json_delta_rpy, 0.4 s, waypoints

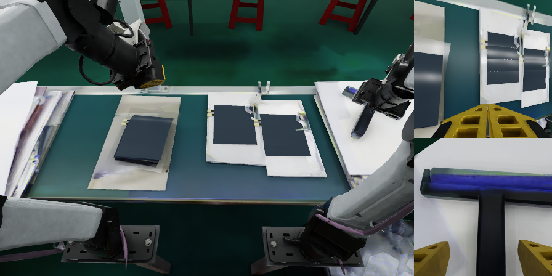R 359 -466 99, 51 -32 -80, -57 -82 -3, 58. L 297 118 239, 40 -43 -81, 1 -88 47, 0. Camera -84 -1 553, 58 2 -82, 2 -100 -1

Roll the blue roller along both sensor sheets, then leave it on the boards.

{"right": {"position": {"x": 5.1, "y": -12.9, "z": 7.6}, "rotation": {"roll": -3.4, "pitch": -2.3, "yaw": -2.4}, "grip": 0.62}}
